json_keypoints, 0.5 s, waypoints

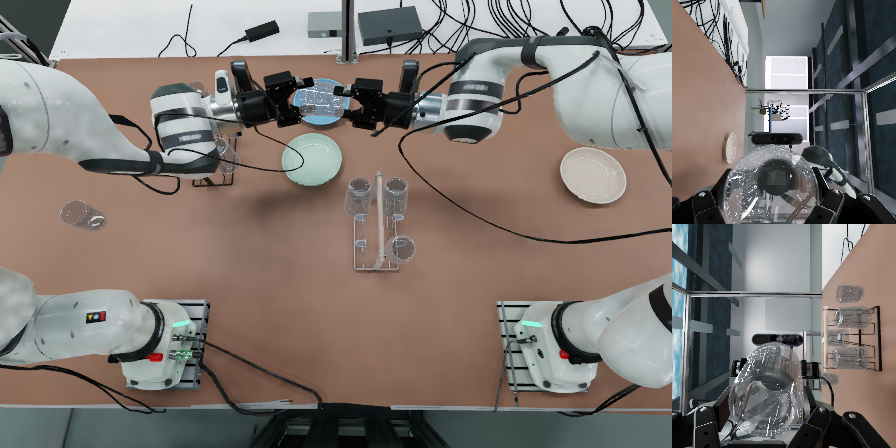R 487 41 345, 18 98 0, 0 0 -100, 71. L 509 92 345, 25 -97 0, 1 0 100, 80. Camera -10 29 936, 32 2 -95, 0 -100 -2
{"right": {"points": [465.5, -77.5, 345.2, 487.5, 40.5, 390.8, 487.5, 40.5, 299.4]}, "left": {"points": [479.0, 208.2, 345.1, 509.2, 91.9, 394.7, 508.4, 91.9, 295.1]}}

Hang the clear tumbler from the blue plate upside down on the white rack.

{"right": {"points": [467.3, -76.9, 345.2, 489.3, 41.0, 369.6, 489.2, 41.0, 320.6]}, "left": {"points": [478.3, 207.5, 346.2, 508.0, 91.2, 375.7, 507.5, 91.2, 316.0]}}
